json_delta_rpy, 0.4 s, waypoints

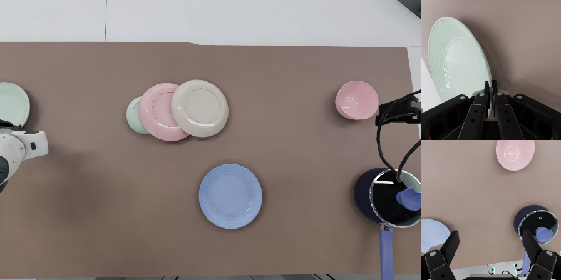R 566 -377 328, 2 -4 -100, -15 -99 3, 88. L 613 609 25, 42 48 -77, -50 -58 -64, 6. Camera 459 6 755, 17 -2 -99, 0 -100 2

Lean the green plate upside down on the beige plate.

{"left": {"position": {"x": -0.3, "y": 1.0, "z": 103.1}, "rotation": {"roll": -6.1, "pitch": 5.3, "yaw": -0.4}, "grip": 0.00}}
